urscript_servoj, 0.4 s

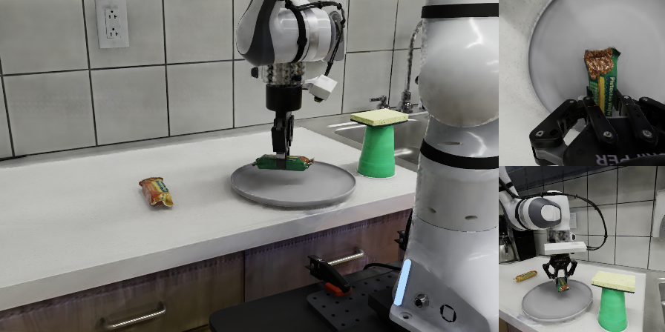R joints 33 8 -33 -143 7 148 -58, 465 -3 49, -2 -1 -100, -77 64 1, 32. Camera -455 546 402, 84 -43 -32, -45 -89 0
servoj([0.5824, 0.1369, -0.5699, -2.5010, 0.1291, 2.5914, -1.0187])
rq_move(162)

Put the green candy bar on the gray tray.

servoj([0.5897, 0.1550, -0.5541, -2.5829, 0.2052, 2.7037, -1.0063])
rq_move(255)
